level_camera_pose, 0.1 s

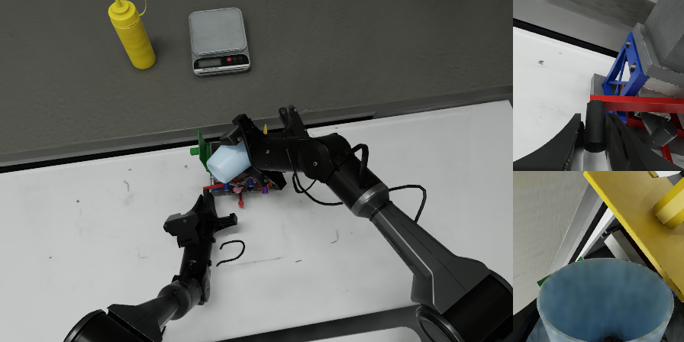R -38 592 283, -63 69 35, 48 70 -53, 72. L -118 750 237, 3 35 94, 94 -33 9, 13. Camera 794, 0 92 38, 100 0 0
R491648321437569535548570447072 L470687309503535594594467509013

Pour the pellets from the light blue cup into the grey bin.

R489646320430565528541570441065 L470687309503535594594467509000
